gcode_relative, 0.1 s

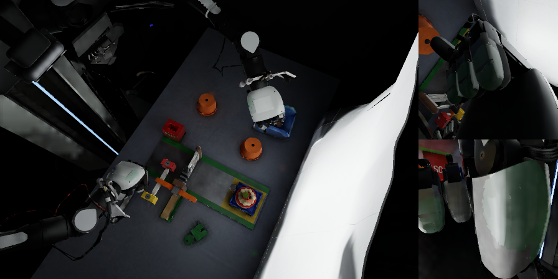R 272 -98 37, -36 -1 -93, -1 -100 1, 21, tips 34 95 72, 35 49 77, 22 75 8, 38 73 -4, 53 71 -16. L 550 290 142, -4 -4 -100, 67 -74 0, 28, tips 27 -101 79, 26 -46 81, 19 -74 16, 35 -73 4, 52 -73 -8. Camera 571 -108 850, -18 32 -93, 87 49 0

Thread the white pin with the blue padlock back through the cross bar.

T1 G91 G1 X1.2 Y0.9 Z16.4 A-0.7 B-0.2 C-0.1 S0.0
T2 G91 G1 X0.0 Y0.0 Z0.0 A0.0 B0.0 C0.0 S34.2
